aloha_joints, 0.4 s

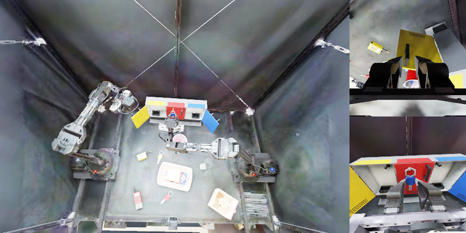R joints -8 38 -14 -82 81 112, 286 18 210, 98 -6 -17, -6 -100 1, 27. L joints 71 -4 4 -20 92 98, 286 294 270, -17 -29 -94, 88 -48 -1, 21. Camera -177 9 1139, 44 0 -90, 2 -100 1
[1.231, -0.063, 0.070, -0.350, 1.612, 1.712, 0.31, -0.145, 0.655, -0.252, -1.437, 1.422, 1.958, 0.41]

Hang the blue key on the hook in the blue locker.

[1.112, -0.135, 0.084, -0.281, 1.612, 1.367, 0.78, -0.116, 0.584, -0.074, -1.455, 1.372, 2.059, 0.00]
